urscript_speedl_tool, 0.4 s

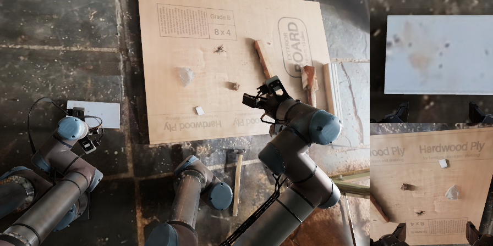R 459 674 215, 0 87 50, -100 1 -4, 88. L -153 1104 115, 0 100 7, 100 0 0, 88. Camera 1122, 28 95 15, 96 -28 0

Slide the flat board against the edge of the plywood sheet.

speedl(in_tool([0.000, 0.000, 0.000, 0.00, 0.00, 0.00]), a=5) # right
rq_move(0) # right
speedl(in_tool([0.047, 0.000, 0.009, 0.00, 0.00, 0.00]), a=5) # left
rq_move(0) # left
